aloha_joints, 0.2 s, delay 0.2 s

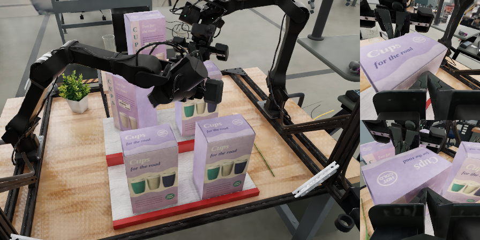R joints -22 89 77 -56 -57 -64, -4 -104 264, -68 53 -51, 61 79 0, 0. L joints -26 128 117 -34 -59 -49, -108 -94 259, 61 -71 -35, -72 -68 14, 0. Camera -753 153 671, 76 -22 -62, -27 -96 1
[-0.460, 2.228, 2.040, -0.597, -1.027, -0.851, 0.00, -0.381, 1.545, 1.339, -0.981, -0.990, -1.112, 0.00]

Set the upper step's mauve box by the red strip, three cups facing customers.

[-0.441, 2.233, 2.008, -0.567, -1.038, -0.849, 0.00, -0.380, 1.541, 1.281, -0.948, -1.008, -1.132, 0.00]
